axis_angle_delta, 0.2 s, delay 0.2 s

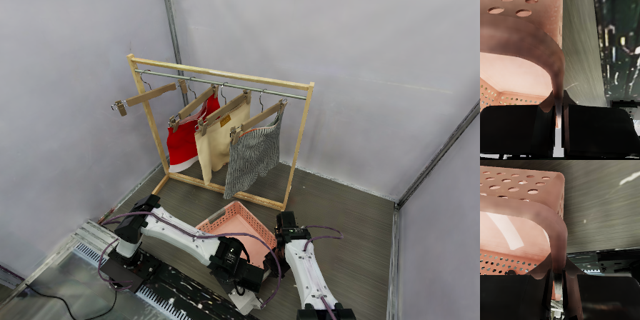R 166 -169 94, 7 14 -99, -39 -91 -16, 10. L 102 -33 92, 17 7 -98, -91 39 -13, 6. Camera -139 -221 909, 63 33 -71, 46 -89 -1

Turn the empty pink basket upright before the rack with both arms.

right position: 0.7 3.2 -1.2; rotation: 0.08 0.02 1.00 20.6; gripper: 0.0
left position: -2.7 0.9 -0.9; rotation: 0.04 -0.05 1.00 20.6; gripper: 0.0
